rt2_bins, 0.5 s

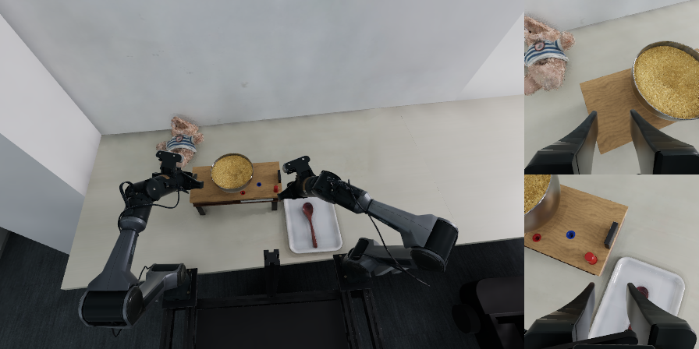R 225 -118 224, 48 22 -85, 33 -94 -6, 32. L 284 222 257, 62 -29 -73, -34 -94 8, 32. Camera -185 5 1000, 52 -2 -86, -9 -100 -3

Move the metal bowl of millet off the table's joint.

0 132 161 119 112 140 125 174 150 107 122 124 150 105 174
